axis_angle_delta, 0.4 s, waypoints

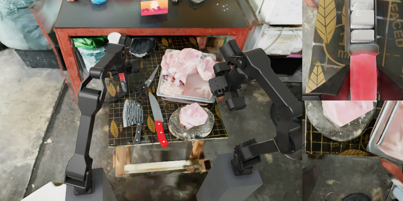R 225 -254 213, 24 6 -97, 96 11 24, 85. L 522 141 56, 36 5 -93, 12 -99 -1, 21. Camera -313 87 941, 59 -7 -80, -12 -99 0

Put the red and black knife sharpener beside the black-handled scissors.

right position: 0.0 0.0 0.0; gripper: 8.5
left position: -0.1 0.0 -1.2; rotation: 0.96 -0.24 0.16 0.2; gripper: 1.2
